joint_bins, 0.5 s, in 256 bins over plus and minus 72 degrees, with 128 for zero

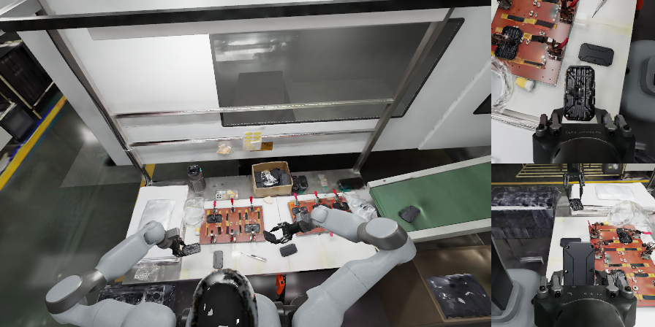R joints 56 37 -134 99 68 21 -42, 388 -182 490, 0 76 -65, 100 -1 -1, 57. L joints 1 -14 60 -105 -24 35 53, 389 288 387, 6 -27 -96, -98 -21 0, 56. Camera -60 -54 1649, 64 -2 -77, -6 -100 -3

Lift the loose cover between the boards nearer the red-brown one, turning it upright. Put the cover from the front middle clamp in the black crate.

127 126 131 128 126 126 128 99 137 166 136 117 126 106 118 99
